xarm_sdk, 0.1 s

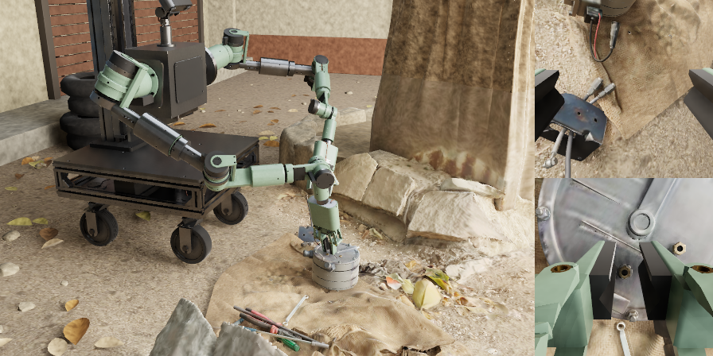R 590 -117 136, 9 27 -96, 94 -33 -1, 15. L 481 139 224, 3 -63 -78, -68 -58 45, 75. Camera 941 -1674 962, -32 88 -34, 94 34 0
right.set_servo_cartesian([589.5, -116.8, 136.4, -179.5, -16.5, 70.6])
right.set_gripper_position(175)
left.set_servo_cartesian([480.7, 138.8, 224.0, 150.0, -26.4, -35.0])
left.set_gripper_position(841)

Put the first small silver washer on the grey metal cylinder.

right.set_servo_cartesian([588.8, -118.1, 133.7, -179.6, -16.5, 70.5])
right.set_gripper_position(196)
left.set_servo_cartesian([482.9, 139.2, 224.2, 150.4, -26.5, -35.1])
left.set_gripper_position(850)
